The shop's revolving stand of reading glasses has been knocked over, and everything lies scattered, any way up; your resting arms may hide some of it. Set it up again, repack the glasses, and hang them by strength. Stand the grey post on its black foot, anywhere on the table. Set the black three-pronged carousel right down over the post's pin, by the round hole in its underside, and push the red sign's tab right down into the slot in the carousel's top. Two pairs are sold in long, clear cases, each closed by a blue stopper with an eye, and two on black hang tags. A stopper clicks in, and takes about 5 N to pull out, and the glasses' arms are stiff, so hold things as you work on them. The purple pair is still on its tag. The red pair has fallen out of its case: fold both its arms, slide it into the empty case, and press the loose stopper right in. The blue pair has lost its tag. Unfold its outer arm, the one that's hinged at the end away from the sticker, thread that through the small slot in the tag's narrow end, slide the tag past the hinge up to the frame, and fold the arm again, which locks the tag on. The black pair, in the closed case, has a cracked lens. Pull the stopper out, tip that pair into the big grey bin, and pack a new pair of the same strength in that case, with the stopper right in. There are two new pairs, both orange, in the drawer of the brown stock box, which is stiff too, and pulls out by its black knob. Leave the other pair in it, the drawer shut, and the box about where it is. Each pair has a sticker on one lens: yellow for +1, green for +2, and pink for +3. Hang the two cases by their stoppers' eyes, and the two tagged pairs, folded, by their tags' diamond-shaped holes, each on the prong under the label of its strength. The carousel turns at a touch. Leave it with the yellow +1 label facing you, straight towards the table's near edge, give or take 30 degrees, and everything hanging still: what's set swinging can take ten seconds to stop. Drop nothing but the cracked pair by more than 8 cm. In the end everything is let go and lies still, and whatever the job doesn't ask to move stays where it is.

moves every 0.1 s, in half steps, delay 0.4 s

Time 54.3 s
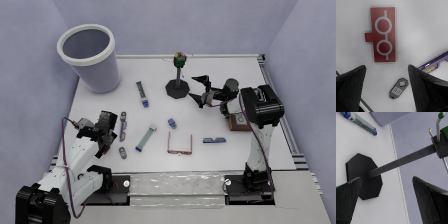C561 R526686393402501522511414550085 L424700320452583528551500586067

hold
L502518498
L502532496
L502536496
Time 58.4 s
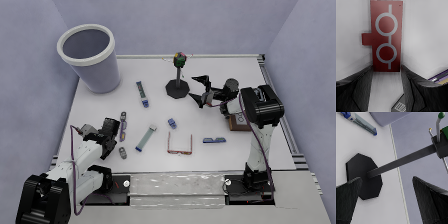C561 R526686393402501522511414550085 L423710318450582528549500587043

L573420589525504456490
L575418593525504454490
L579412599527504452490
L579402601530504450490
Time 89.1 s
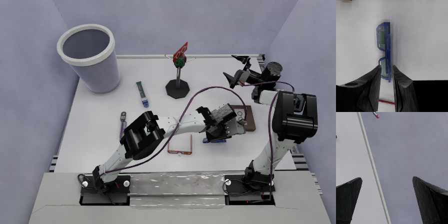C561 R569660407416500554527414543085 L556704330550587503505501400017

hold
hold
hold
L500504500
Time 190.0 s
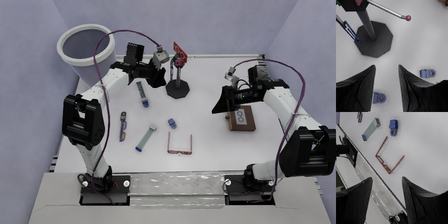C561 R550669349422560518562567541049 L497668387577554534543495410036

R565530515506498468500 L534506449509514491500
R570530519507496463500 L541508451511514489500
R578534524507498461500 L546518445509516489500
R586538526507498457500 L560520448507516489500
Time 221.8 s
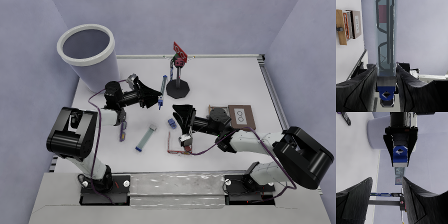C561 R503665345404508528495401513049 L492661363592503539499400510030

hold
hold
R484502505500504500500
R469502508502506500500
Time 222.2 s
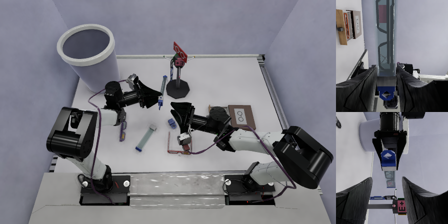C561 R501661346404504527498400510049 L492661363592503539500400510030

R469502510502506500500
R473502516502508500500
R481498519504508500500
R479494518504508502500
R485496513504506502500
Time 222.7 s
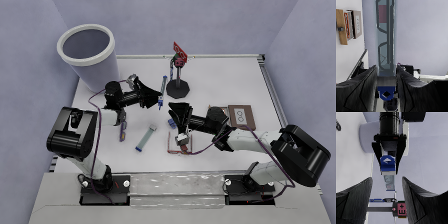C561 R498661345404504526498400510049 L492662363592504539500401510030

R487500511
R489500513
R485498513
R485496511
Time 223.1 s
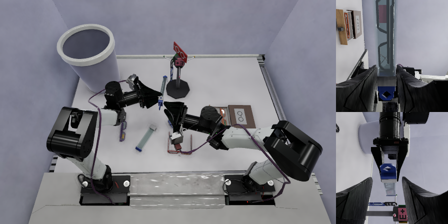C561 R494661347404504528498400510049 L492662363592504539500401510030

R485496511
R491496509
R497498508
R500500506
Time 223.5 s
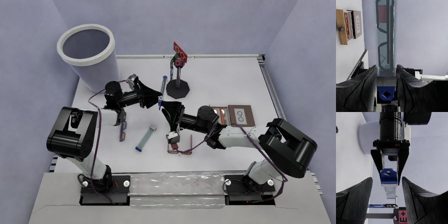C561 R491662348404504529498400509049 L492662363592504539500401510030

R502500506
R502500506
R502500506
R502502504
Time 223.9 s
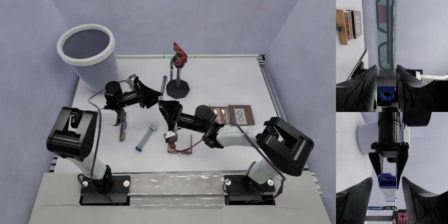C561 R489661348404504529499400509049 L492662363592504539500401510030

R502500504
R502500502500500500460
R500500502500500500460
R500500500500500500461
R500502500498500498472
R500502500498500498472
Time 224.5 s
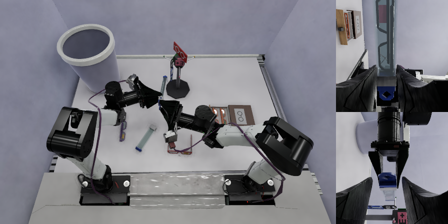C561 R490661349405504530499400508039 L492662363592504539500401510030

R500502500498500498472
hold
hold
hold
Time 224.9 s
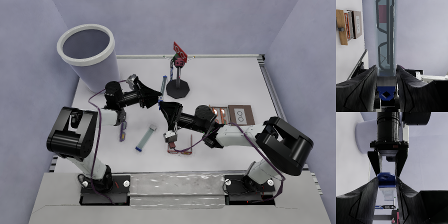C561 R490661349405503530499400508028 L492662364592504539500401510030

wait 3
R495502488500494500490 L495498510500494500490
R490500479500488500490 L490498523500486500490
R486500469500484500490 L484498535502480500490
R483498461500480502490 L481498545502474502490
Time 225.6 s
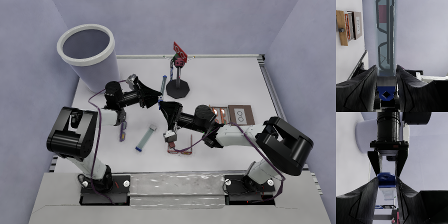C561 R490661349405504530499400508028 L492662364592504540500401510030

R478498451500476502490 L478498554502470502490
R474496442500470502490 L474496560502466502490
R471496432500466502490 L476496558502466502490
R466496424500462502490 L478496556502468502490
R471496428500464502490 L479496546502474500490
R480492443500472504490 L486494529502486500490
R491490463500482504490 L489494521502490500490
R492490467500484504490 L489492517502492500490
R494488470502486504490 L491492515502494500490
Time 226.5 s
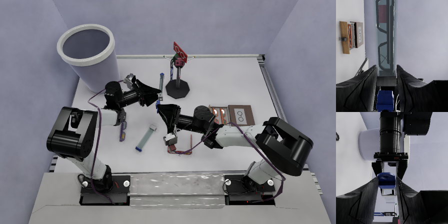C561 R485662342402505518497400509028 L491662369587505549500401510030

R494488468502486506490 L493492511
R494488466502486506490 L497492508
R496486468502486506490 L500490504
R498486476502490506490 L502492504
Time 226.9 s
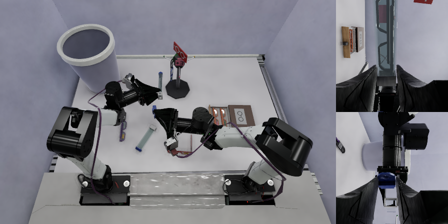C561 R484662339401505512496400509028 L490663370585505552500401511030

R501486482502492506490 L502494502
R501488486502494506490
R501486486502494506490
R501486488502496506490
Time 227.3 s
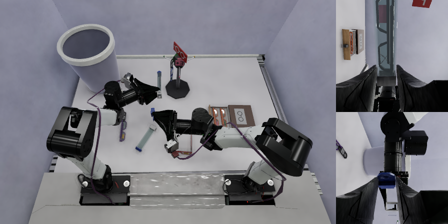C561 R483662336400505507496400509028 L489662371584505553499400510030

R503488488502496506490
R503490492
R504496494
R504506496
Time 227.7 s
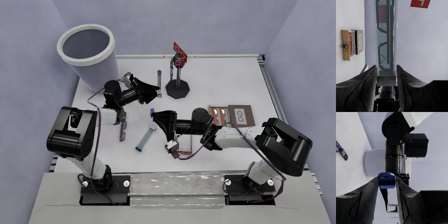C561 R483661335400504506496400509028 L489662371584505553499400510030

R504512498
R504512500
R502508500
R500504500
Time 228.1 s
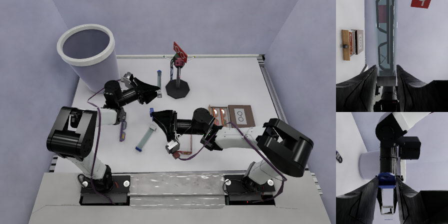C561 R483659334400501504499400506028 L489662371584505553499401510030

R500504502
R500504502
R500504502
hold
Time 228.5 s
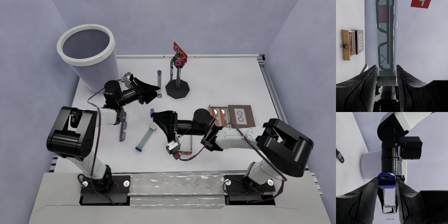C561 R483659334400501504499400507028 L489662371584505553499401510030

R500504500
R500504500
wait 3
R508514503495506490490 L480476495498492502490
R515522509491510481490 L459454491496482504490
R523528512488514475490 L441434484494474504490
R519526515492514478490 L447436484500476504490
R519532519492516474490 L447448482494476506490
R520540523492516471490 L447474484485474509490
R524540524492518467490 L437476485479470510490
R518522521496514476490 L447474486487474509490
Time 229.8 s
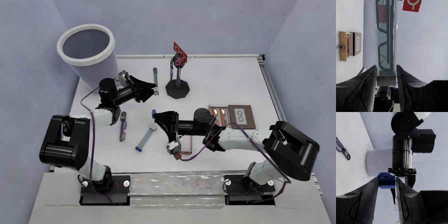C561 R485661334401508507493401512028 L485654371581505559499401510030

R516514525496516476490 L447460486491474509490
R514508527498516476490 L447458488489474511490
R516506529496518474490 L437454487485470511490
R512496525501514480490 L447462488489476509490
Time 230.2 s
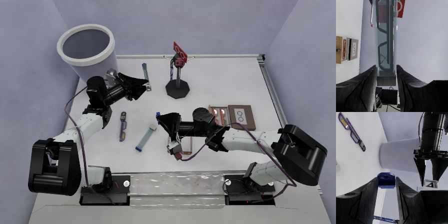C561 R490669335404524513479404521028 L475644368571509570499401513030

R514502523499512480490 L447462484491476509490
R516506523498514476490 L447468484487476509490
R518508525496514474490 L439462482485472509490
R512498525501512480490 L449462484489476509490
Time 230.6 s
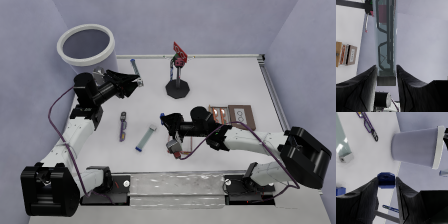C561 R492672337408535518471408527028 L469636367563513577500401516030

R512498523499512480490 L449458482491476509490
R516502523498514476490 L446462480489476509490
R518506525496514474490 L436458481487472509490
R512502523498512478490 L449466482489476509490
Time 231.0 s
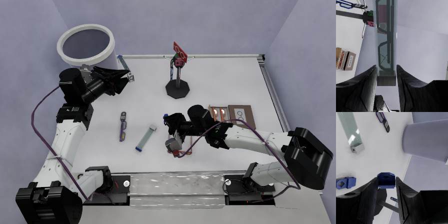C561 R496676339414546522462414533028 L460628366552517584501402520030

R516512521494512476490 L449464482489476509490
R520520523492514473490 L447466484487474509490
R520526525490516469490 L437464489487470509490
R526532526487520465490 L424470507487466511490
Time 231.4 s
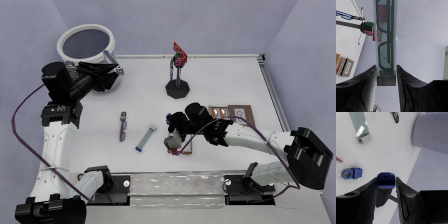C561 R499678341422557526454420539028 L451617364539521590500403523030

R532538528485522461490 L420486526483462511490
R528532522488520467490 L430508531481468509490
R530532522488520467490 L433524545481468509490
R530530522488520467490 L434532553483468509490
